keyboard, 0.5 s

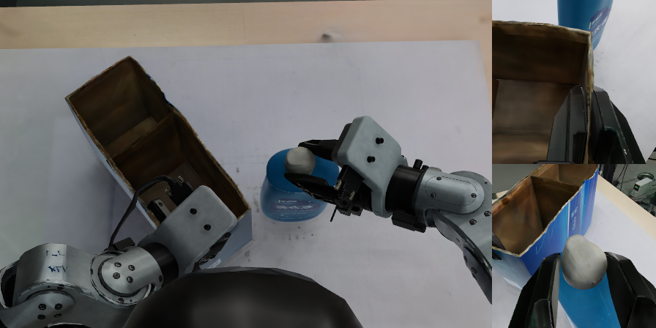R 60 568 207, -82 40 40, 45 4 89, 32. L -28 617 139, 54 71 45, 64 0 -77, 3. Camera 784, 0 94 34, 100 0 0

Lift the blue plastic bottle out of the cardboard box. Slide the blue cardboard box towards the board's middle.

R> d21 r2 w10 e11 x32 L> d3 r1 s3 e2 x3
